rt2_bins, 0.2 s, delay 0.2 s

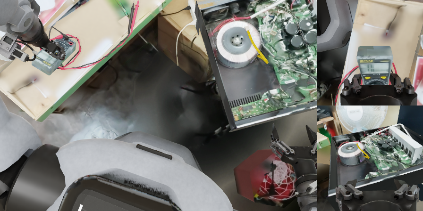R 295 -326 141, 78 22 -59, 28 -96 1, 90. L 299 394 66, 0 -1 -100, 20 98 -1, 63. Camera 109 -8 1002, 14 5 -99, 32 -95 0

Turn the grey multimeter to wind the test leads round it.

0 128 128 128 128 128 128 0 129 128 128 128 128 112 106
